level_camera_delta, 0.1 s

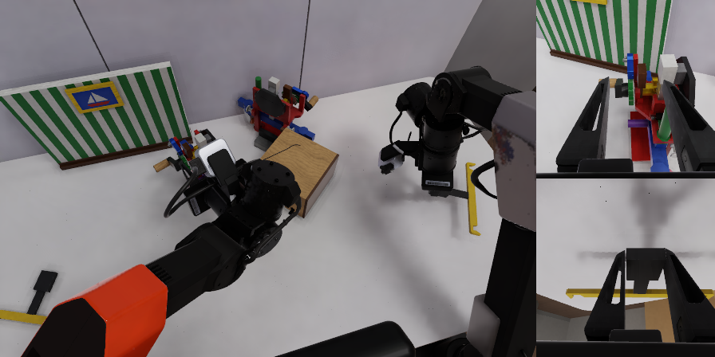R 337 611 357, 29 95 -7, 25 -1 97, 28. L -120 480 330, -59 19 79, 80 3 59, 40. Camera 663, 0 85 52, 100 0 0

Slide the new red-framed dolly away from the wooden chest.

R505519496498500498473 L510500508503499499501
